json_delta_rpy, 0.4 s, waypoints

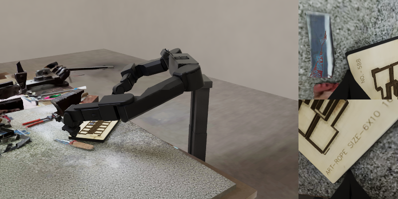R 497 -96 18, 15 32 -94, 34 -90 -25, 0. L 722 152 23, 6 -31 -95, -53 -82 24, 0. Base. Camera 498 1674 775, -11 -93 -34, -99 12 0

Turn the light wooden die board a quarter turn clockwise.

{"right": {"position": {"x": -15.9, "y": 17.0, "z": 2.2}, "rotation": {"roll": -1.0, "pitch": -1.8, "yaw": 0.9}}, "left": {"position": {"x": 14.7, "y": -18.8, "z": 3.7}, "rotation": {"roll": 0.2, "pitch": -1.3, "yaw": -1.8}}, "base": {"forward": 0.0, "left": 0.0, "turn_left": 0.1}}
